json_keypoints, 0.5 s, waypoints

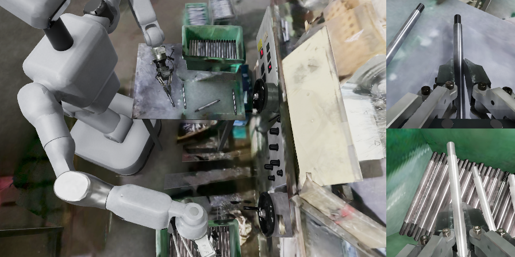R 750 -449 129, 37 -23 -90, -64 -76 -7, 12. L 297 152 25, 49 -62 -62, -70 -70 14, 12. Camera 639 -365 1113, -13 33 -94, 93 37 0
{"right": {"points": [705.8, -421.1, 237.3, 760.6, -436.4, 130.4, 739.9, -461.1, 128.2]}, "left": {"points": [238.2, 225.7, 99.1, 285.2, 140.3, 27.3, 308.1, 162.9, 22.7]}}

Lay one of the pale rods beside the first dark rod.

{"right": {"points": [647.5, -374.6, 319.2, 708.1, -384.6, 215.7, 699.0, -402.3, 214.0]}, "left": {"points": [239.9, 224.0, 89.8, 280.8, 133.5, 18.3, 314.6, 166.8, 11.6]}}
